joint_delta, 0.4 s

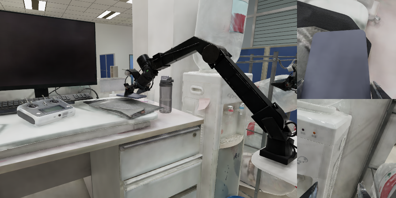R joints 12 11 1 9 2 -12, 250 -256 160, 99 15 -6, 16 -96 21, 49. L joints 11 133 115 -20 -4 -2, 620 433 106, 71 21 -67, 27 -96 -2, 79. Camera -187 859 278, 82 -54 -21, -55 -84 0

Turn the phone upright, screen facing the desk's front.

R553613513615484389499 L519335285568551537459
